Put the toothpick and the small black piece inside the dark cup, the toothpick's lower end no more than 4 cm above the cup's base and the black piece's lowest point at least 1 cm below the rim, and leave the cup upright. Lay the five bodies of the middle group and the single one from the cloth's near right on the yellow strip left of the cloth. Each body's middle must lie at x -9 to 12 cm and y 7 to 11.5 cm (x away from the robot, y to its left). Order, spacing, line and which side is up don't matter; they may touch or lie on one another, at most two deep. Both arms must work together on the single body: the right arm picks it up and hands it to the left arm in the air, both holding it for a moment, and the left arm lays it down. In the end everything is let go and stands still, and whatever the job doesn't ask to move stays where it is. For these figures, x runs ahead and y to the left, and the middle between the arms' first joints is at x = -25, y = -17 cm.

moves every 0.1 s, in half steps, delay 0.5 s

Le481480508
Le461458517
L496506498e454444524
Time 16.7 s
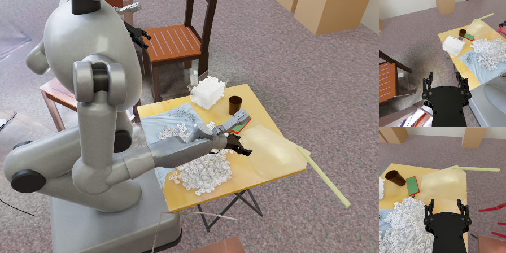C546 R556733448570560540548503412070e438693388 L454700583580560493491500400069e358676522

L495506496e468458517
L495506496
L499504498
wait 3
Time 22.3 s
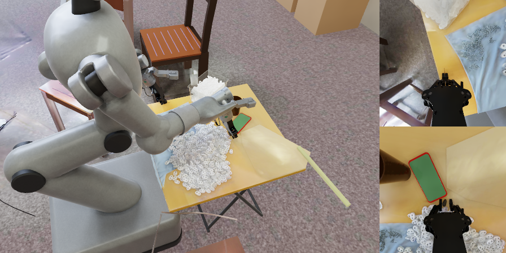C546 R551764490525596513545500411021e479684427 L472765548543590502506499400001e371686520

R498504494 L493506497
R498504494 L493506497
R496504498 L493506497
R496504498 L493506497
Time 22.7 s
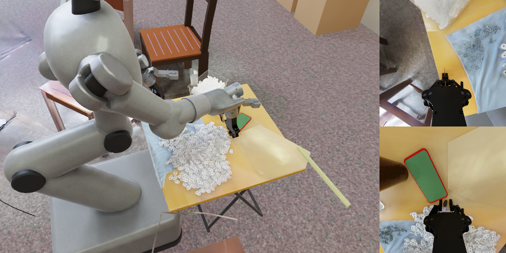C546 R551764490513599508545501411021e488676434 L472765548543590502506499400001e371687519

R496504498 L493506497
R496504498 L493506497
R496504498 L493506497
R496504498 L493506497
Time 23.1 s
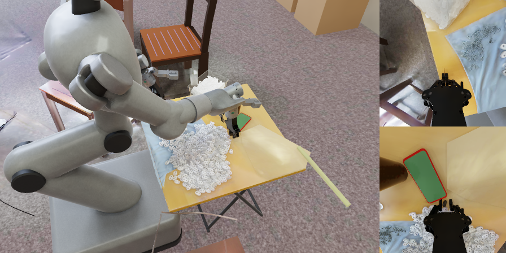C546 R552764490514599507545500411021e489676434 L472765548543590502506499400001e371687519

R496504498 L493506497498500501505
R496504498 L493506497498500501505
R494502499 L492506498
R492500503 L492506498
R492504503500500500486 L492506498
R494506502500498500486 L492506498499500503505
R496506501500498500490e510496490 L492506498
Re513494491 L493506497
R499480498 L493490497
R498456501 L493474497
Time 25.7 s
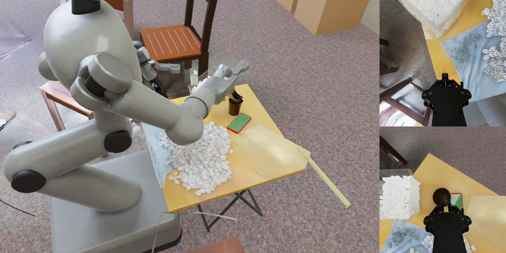C546 R557741524537582544577501436011e498670425 L474753544542591501506498400001e371687518

R499494506
R499494506
R499494506
R501496504
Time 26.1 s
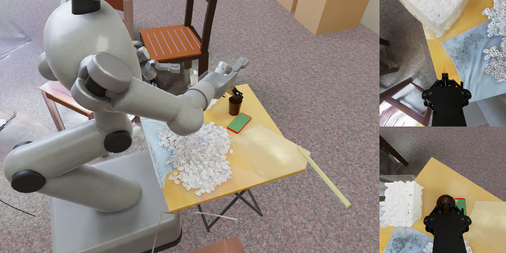C546 R558741529537581545577500436011e498668432 L474753545542591501506498400001e371687518

hold
hold
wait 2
R498516497
R497532492
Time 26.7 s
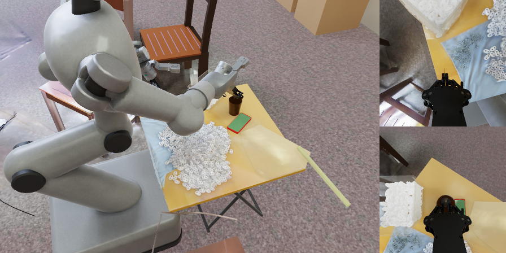C546 R558740529537581545577500437011e498668432 L474753545542591501506498400001e371687518

R496540491
R496540493498502501490
R496522498498500501504
R496510498
R499502498500500500514
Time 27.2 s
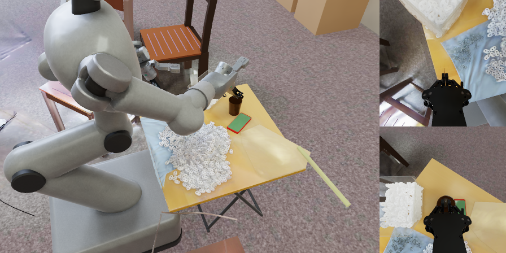C546 R558741530537581546577500437011e498668432 L474753545542591501506498400001e371687518

R502502499500500500507
hold
hold
hold
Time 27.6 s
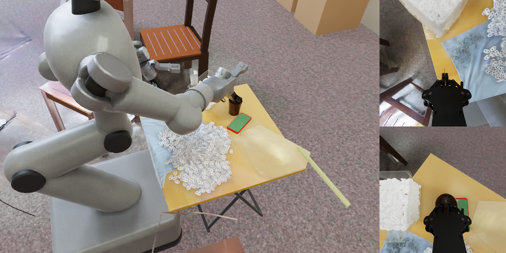C546 R558747529537581545577500436011e497668434 L474753545542591501506498400001e371687518

hold
R496474493
R491448487
R470438455497494502500
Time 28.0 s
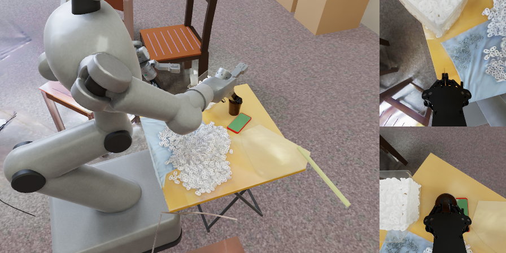C546 R558747529537581545577501437019e497668433 L474753545542591501506498400001e371687518

R451440427495488503500
R438470397492482503500
R430496383491478504500e506506370
R425512375487478506500e505492371
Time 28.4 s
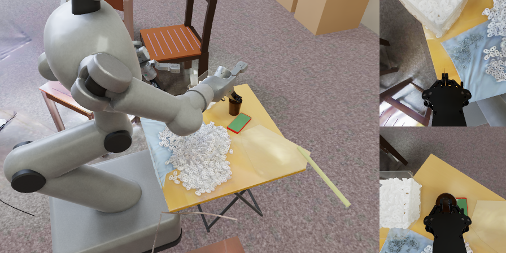C546 R557744528537581545577500437018e497669430 L474753545542591501506498400001e371687518

R427510375486478505500
R424508377489478505500
R423510376489478505500
R425510375487478506500
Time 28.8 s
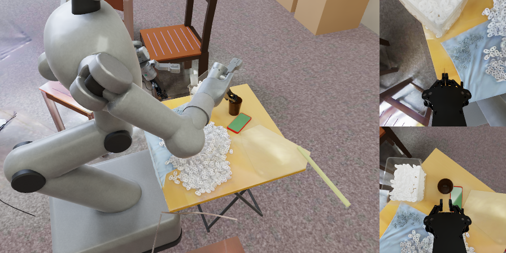C546 R549734516532583545582499443018e499673413 L474753545542591501506498400001e371687518

R426510376487478506500e491436397
R433508386489480505500e490434410
R442504397489482502500
R453502416494488502500
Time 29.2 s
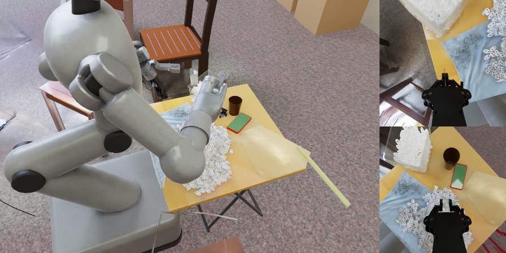C546 R532735489521588543591499459018e499668386 L474753545542591501506498400001e371687518

R458502427497494502500
R476502458
R489504483
hold
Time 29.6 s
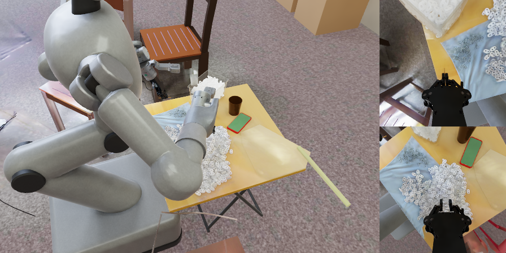C546 R519737469512592538596500472018e497659368 L474753545542591501506498400001e371687518

R496500501
hold
R468508495503512498500 L513482491500514500500
R440514490508524497500 L528466481502530499500
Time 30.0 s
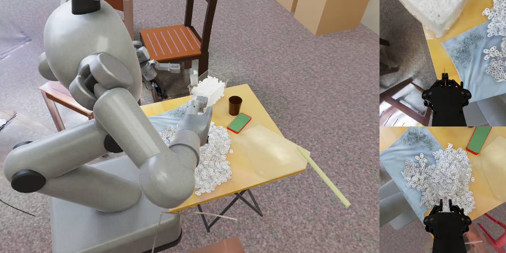C546 R512738455509593536597500477018e492652358 L474753545542591501506498400001e372687519

R408522485509530499500 L548444475505548497500
R403524481511534498500 L558434468507558496500
R396528481512534499500 L568434468508562494500
R396534479510534500500 L574442467508564494500
R406546482508534502500 L585454469508564494500
R415556485508532502500 L592464472508562494500
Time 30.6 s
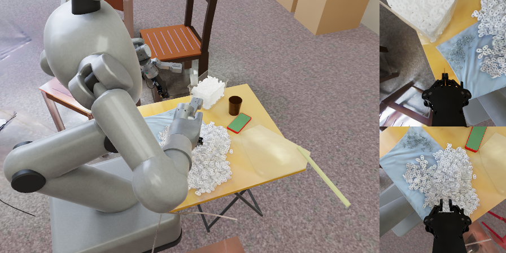C546 R507738455514591538595498469018e489653356 L476750542542591496496498400001e372686524

R439556486506518501500 L596474474514558495500e631482558
R456550489501506502500e469524504 L599480474521554495500
R483528492e479514502 L602482469537544497500
R491512497 L603482471551534497500
